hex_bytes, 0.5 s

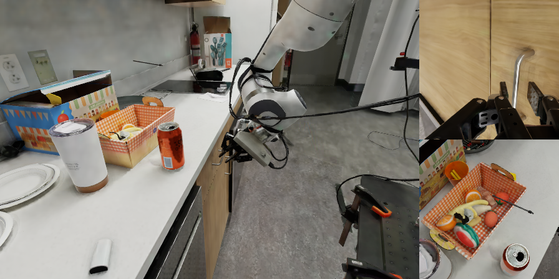R 44 451 698, -62 73 27, -71 -68 20, 29. Camera 547, -2 47 88, 100 3 0

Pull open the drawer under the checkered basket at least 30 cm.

80C800878800800800AA9
